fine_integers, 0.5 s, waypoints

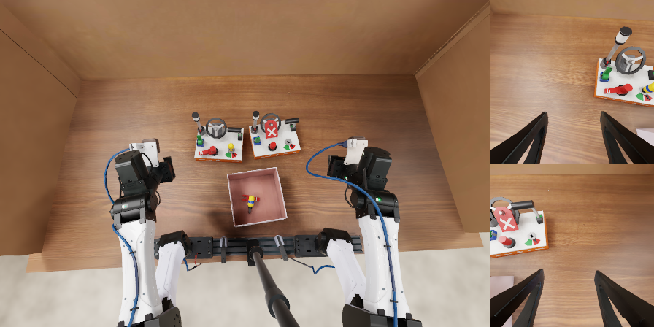R 266 -279 212, 69 -4 -72, -6 -100 0, 60. L 266 295 221, 70 8 -71, 11 -99 1, 59. Camera 31 33 899, 31 -1 -95, -2 -100 0
26636,-27870,21163,28927,-799,11670,5977,26634,29548,22068,-28619,-1663,-11877,5937

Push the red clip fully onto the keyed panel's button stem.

26898,-27931,21726,28810,-811,11824,6036,26625,29543,22059,-28573,-1622,-11835,6010
